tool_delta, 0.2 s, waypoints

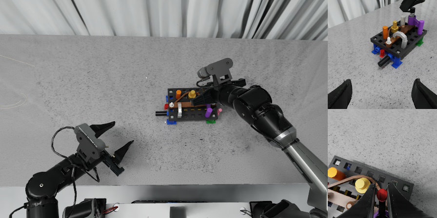R 139 598 313, -27 76 60, 91 0 41, 11. L -121 580 154, 64 37 67, 71 4 -70, 70. Camera 740, 0 93 37, 100 0 0

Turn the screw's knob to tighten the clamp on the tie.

R498505499500500500489 L500500500500500500501
